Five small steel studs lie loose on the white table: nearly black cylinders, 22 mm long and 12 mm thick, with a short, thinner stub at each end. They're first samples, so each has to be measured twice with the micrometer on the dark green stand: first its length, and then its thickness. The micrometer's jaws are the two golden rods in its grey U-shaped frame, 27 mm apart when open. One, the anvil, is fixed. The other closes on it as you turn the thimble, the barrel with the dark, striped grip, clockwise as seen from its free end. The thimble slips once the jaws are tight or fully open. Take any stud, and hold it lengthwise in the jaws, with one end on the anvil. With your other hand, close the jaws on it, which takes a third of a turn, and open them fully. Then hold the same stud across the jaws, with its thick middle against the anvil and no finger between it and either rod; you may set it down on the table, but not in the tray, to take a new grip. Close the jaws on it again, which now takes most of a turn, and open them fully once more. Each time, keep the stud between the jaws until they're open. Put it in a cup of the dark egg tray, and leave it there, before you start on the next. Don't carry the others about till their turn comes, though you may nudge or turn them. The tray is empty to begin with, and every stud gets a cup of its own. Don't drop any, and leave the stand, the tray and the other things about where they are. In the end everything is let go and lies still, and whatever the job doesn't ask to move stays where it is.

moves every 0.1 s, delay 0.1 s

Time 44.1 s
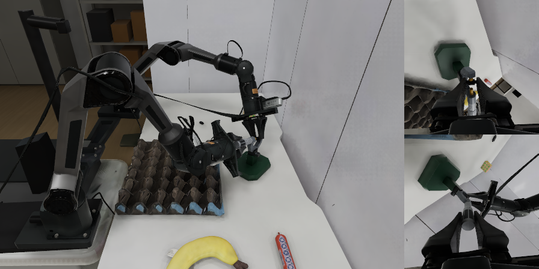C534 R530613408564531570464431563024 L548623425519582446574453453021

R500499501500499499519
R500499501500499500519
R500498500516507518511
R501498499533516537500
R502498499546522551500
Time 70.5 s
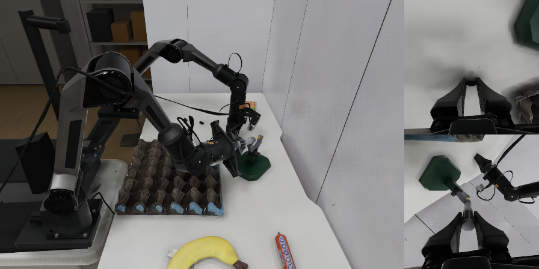C534 R530613408564531571463432563024 L534649465497600499457498410021

L500481499499498499490
L502464492494484498490
L505450485488471497490
L509444475482459497490
L512445467478453498490
L514449461476451502490
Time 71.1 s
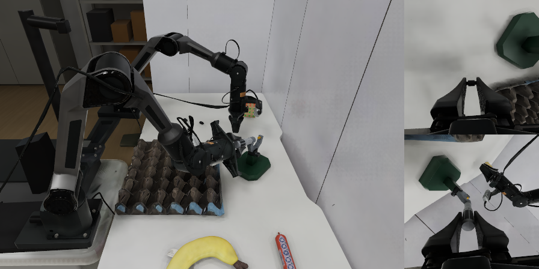C534 R530613408564531571463432563024 L535636460502599486485487402021

L515453457475450504490
L516458454473451507490
L516461451472452509490
L517468450474458509490
L517473451475463509490
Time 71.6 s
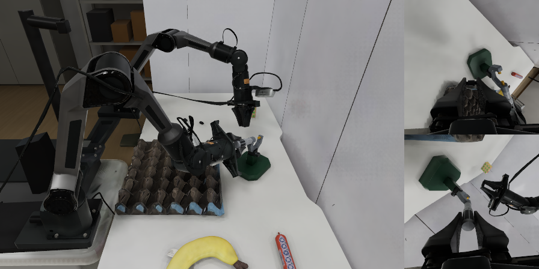C534 R530613408564531571463432563024 L540621443511591460551460424021

L516484457482474507490
L514496461487483505490
L510504472494491502490
L508506480497496500490
L506502488
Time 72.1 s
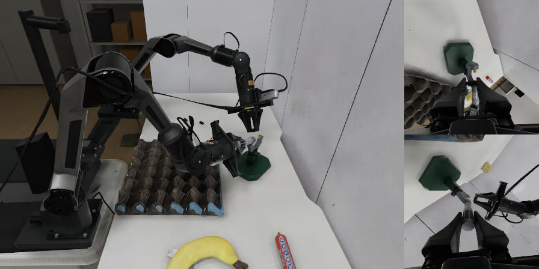C534 R530613408564531571463432563024 L544618429517583448574454451021

L505499494
L504497496
L504496496
L504496496
L503497496
L502498497
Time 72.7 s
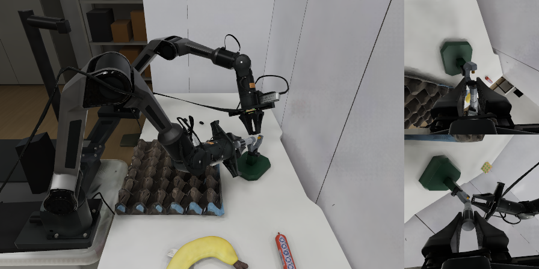C534 R530613408564531571463432563024 L545619427518583447574453452021

L501499498
hold
hold
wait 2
L502504498
L503509496
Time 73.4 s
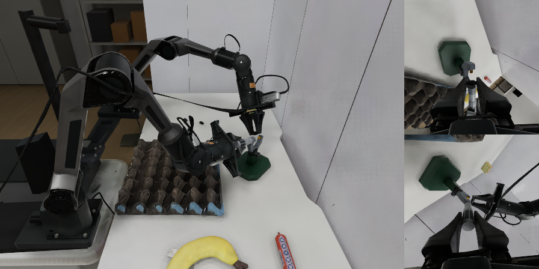C534 R530613408564531571463432563024 L546619426519582447574452452021

L504511495
L503511494
L502507496
L501504498
L503502502
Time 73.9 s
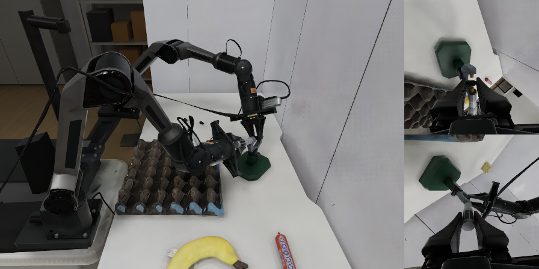C534 R530613408564531571463432563024 L546622424519583447574453452021

L505502504
R500500500517507519500 L505503506
R500500499533514537500 L505503508
R500500500546520551500 L504503508
R500500501550522556500 L502502506
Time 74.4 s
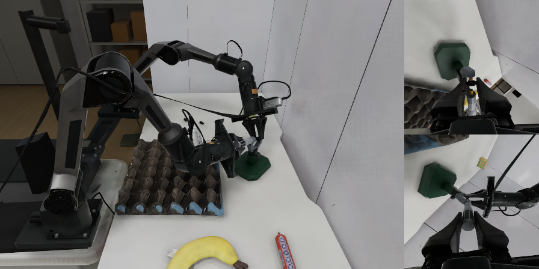C534 R530613408564531571486415550024 L548623425520582447574452453021

R500500500551522557500 L500501504
R500501500552522558500 L500501504
R499501500552523558500 L500501504
R499502500552523558500 L499501504
R499503500552522558500 L499501503
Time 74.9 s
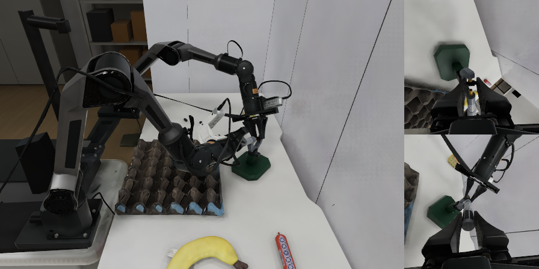C534 R530612408564531571561424478024 L548623425520582447574452453021

R499503500552523559500 L499501502
R498503500552523559500
R498503500552522558500
R498504500551522558500
R498504500552522558500
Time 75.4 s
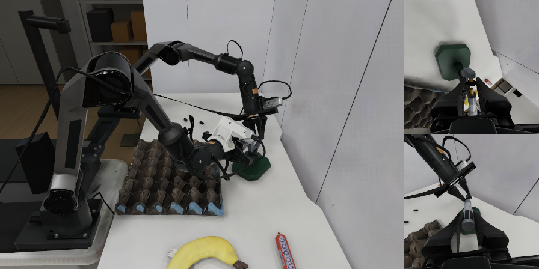C534 R531612407564531571569519430024 L548623425519583447574452452021

R497503501552522558500
R497503501552522558500
R497503501551522558500
R497503501551522558500
R497502501535515539500
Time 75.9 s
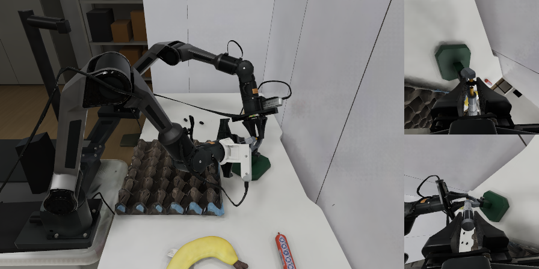C534 R531613407564531570497592462024 L548623425519583447574452452021

R497502501518507521500
R497502501506502507500
R497502501
R497501501
R497501501
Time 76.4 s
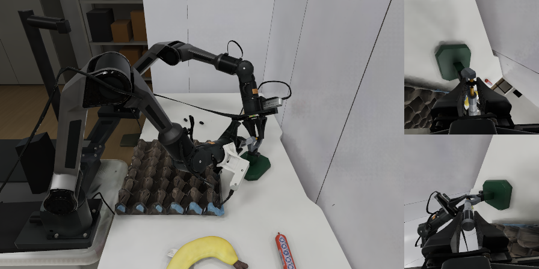C534 R531613407564531570470594485024 L548623425519583447574452452021

R497501501
R497501501
R497501501
R498501501
R498501501
R498501501
R498501501
R498501501
R498501501
R498501501
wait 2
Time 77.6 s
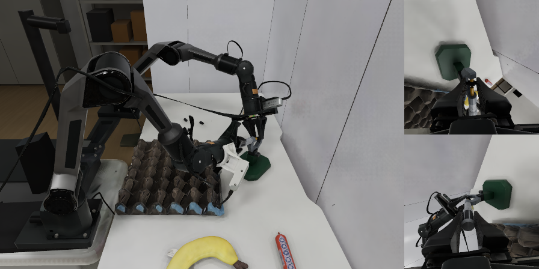C534 R531613407564531570470594486024 L548623425518583447574453452021

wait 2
R499500501500499500519
R499500501500499500519
R499501500483492482511
R501504497466487464500
R501504497454481450500
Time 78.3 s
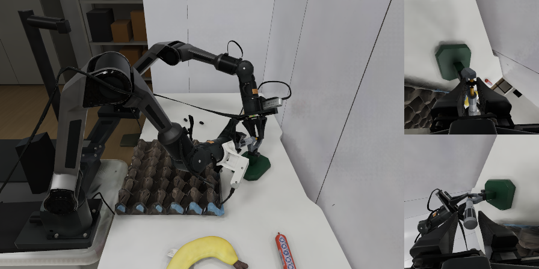C534 R530612408564529571480596479042 L548623425518583447574453452021

R501504497450479446500
R501504496449479445500
R501505496449479445500
R501505497448479444500
R501505497448479444500
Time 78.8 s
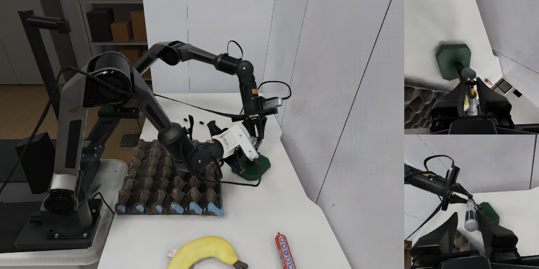C534 R530612408564529571555548432042 L548623425518583447574453452021

R501505496448479444500
R501505496449479445500
R501505496449479445500
R501505496449479445500
R502505496465486463500
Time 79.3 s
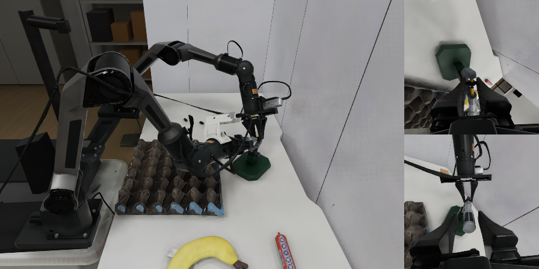C534 R530612409563529571573447457042 L548623425518583447574453452021

R502505496481493481500
R502504496494499495500
R502504496
R502504496
R503505496
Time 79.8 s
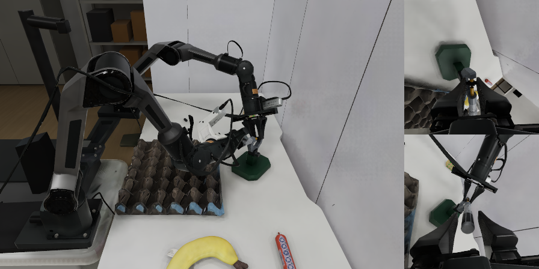C534 R530612409563529572560423479042 L548623425518583447574453452021

R502505496
R502504496
R502504497
R501504498
R501504499
R501503499
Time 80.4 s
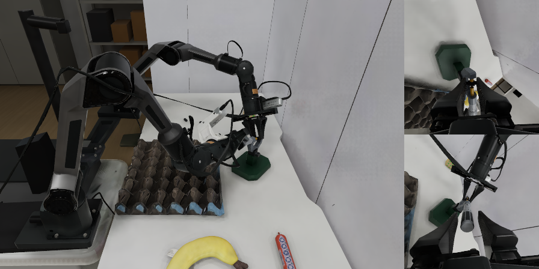C534 R530612408564529571560423479042 L548623425518583447574453452021

R501502499
hold
hold
hold
hold
R501500499500500500476
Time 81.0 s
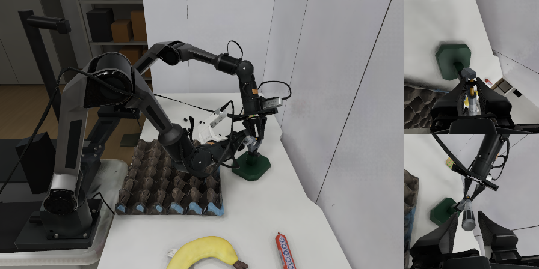C534 R530613408564530571560423479042 L548623425518583447574453452021

R501501499501501501476
R501501499517508519488
R500501500533515537494
R500501500545520551494
R500501500549522555494
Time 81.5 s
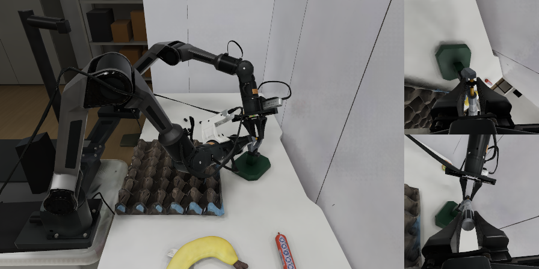C534 R530613408564530571572444459024 L548623425518583447574453452021

R500501500550523556504
R499501500550523556500
R499501500551523557500
R499502500551523557500
R499502500551522557500
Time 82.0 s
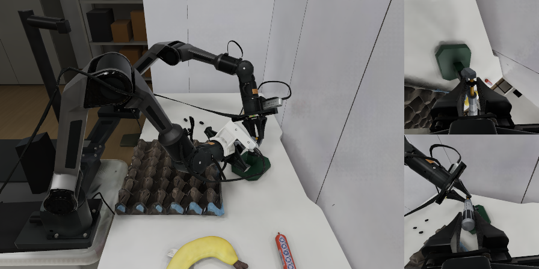C534 R531613407564530571557543430024 L548623425518583447574453452021

R499501500550522556500
R499501501550522556500
R498501502550522556500
R498501502534515538500
R498500501518508520500
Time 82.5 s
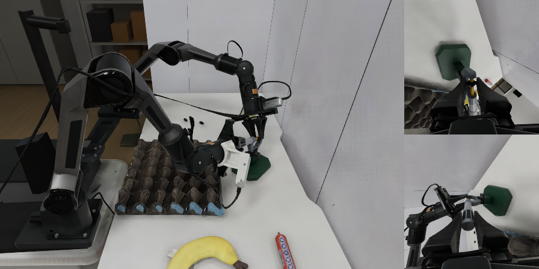C534 R531613407564530571482595476024 L548623425518583447574453452021

R499500500505503507500
hold
hold
hold
R499500500483493482500
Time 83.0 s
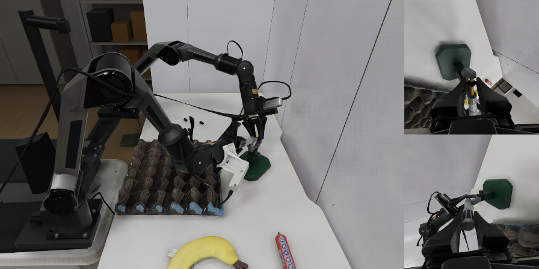C534 R531613407564530570470594487024 L548623425518583447574453452021

R499500500467485464500
R499500500454479449500
R499500500449477444500
R499501501447477442500
R499501501447476442500
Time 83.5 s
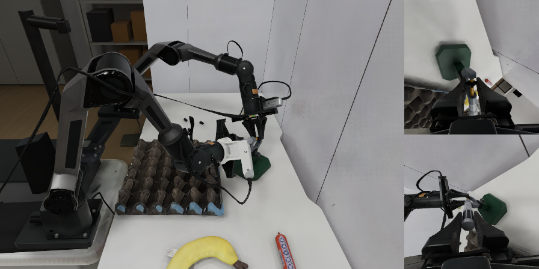C534 R531613407564530570525578443024 L548623425518583447574453452021

R499501500447476442500
R499501500448477443500
R499502501448477443500
R499502501447476442500
R499502500447476442500
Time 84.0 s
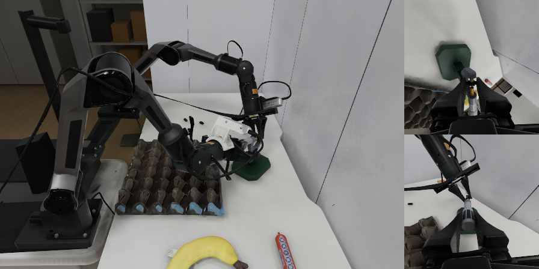C534 R531613407564530570576485437024 L548623425518583447574453452021

R499501500448477443500
R500501500448477443500
R500501500448477443500
R500501500448476443500
R500501500448476443500
